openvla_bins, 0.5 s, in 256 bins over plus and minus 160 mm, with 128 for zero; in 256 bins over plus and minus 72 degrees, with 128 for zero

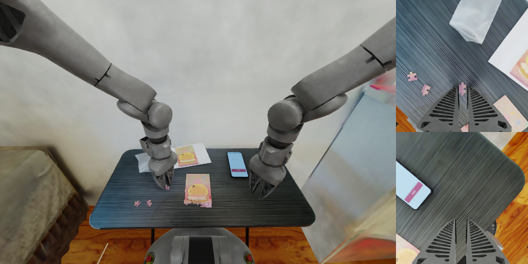R 216 220 579, -1 80 59, 65 46 -61, 23. L -129 213 647, -1 81 59, 64 -45 62, 19. Base. Camera 575, 1 -81 -59

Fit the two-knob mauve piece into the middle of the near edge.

128 128 128 128 128 128 50 129 131 130 128 128 128 40 128 128 128
